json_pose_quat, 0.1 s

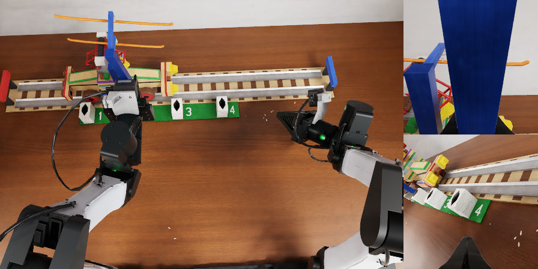R 394 -199 105, 60 73 -33, 44 -65 -62, 0. L 438 169 230, 100 -1 2, -1 -100 3, 16. Camera 29 22 899, 37 -1 -93, -4 -100 0
{"right": {"position": [0.394, -0.199, 0.105], "rotation": [0.416, -0.812, -0.066, -0.405], "gripper": 0.000}, "left": {"position": [0.438, 0.169, 0.230], "rotation": [0.017, 0.701, 0.007, 0.713], "gripper": 0.016}}

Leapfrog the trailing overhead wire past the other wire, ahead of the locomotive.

{"right": {"position": [0.393, -0.199, 0.104], "rotation": [0.417, -0.812, -0.066, -0.404]}, "left": {"position": [0.452, 0.130, 0.205], "rotation": [0.009, 0.722, 0.013, 0.691], "gripper": 0.000}}
